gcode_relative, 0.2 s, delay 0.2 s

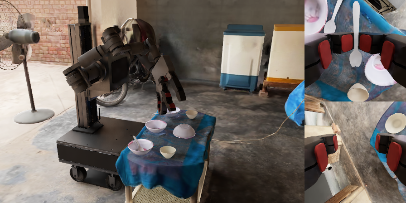R 585 -280 339, 53 -48 -70, -54 44 -72, 106. L 350 166 62, 0 -1 -100, -51 86 0, 2. Camera 941 -1677 878, -32 88 -34, 94 34 0

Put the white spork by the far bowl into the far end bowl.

T2 G91 G1 X-0.3 Y-0.4 Z10.5 A0.1 B0.3 C0.0 S0.0
